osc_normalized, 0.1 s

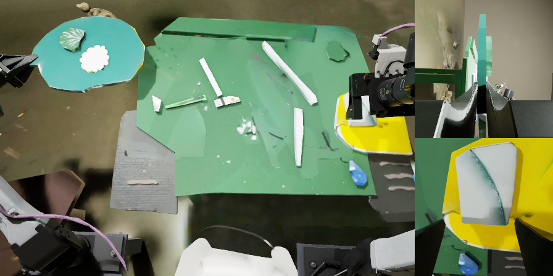R 353 -360 45, 33 6 -94, 12 -99 -2, 85. L 479 506 41, 81 -58 -3, 4 0 100, 9. Camera 57 -5 714, 31 4 -95, 5 -100 -3

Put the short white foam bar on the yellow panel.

[0.021, 0.084, 0.028, 0.001, -0.012, 0.023, -0.97, 0.000, 0.000, 0.000, 0.000, 0.000, 0.000, 1.00]
